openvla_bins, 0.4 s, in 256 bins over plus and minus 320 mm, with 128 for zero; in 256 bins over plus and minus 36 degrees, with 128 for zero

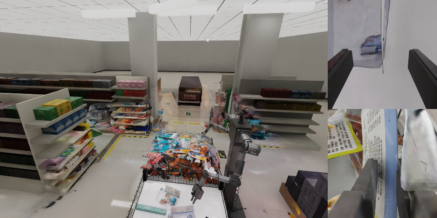R 668 489 2819, -36 77 52, 52 -30 80, 11. L 294 940 1647, -45 89 -3, -15 -4 99, 44. Camera 1596, 0 -94 -34

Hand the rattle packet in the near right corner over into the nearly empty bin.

127 125 121 128 128 128 0 130 120 125 128 128 128 144
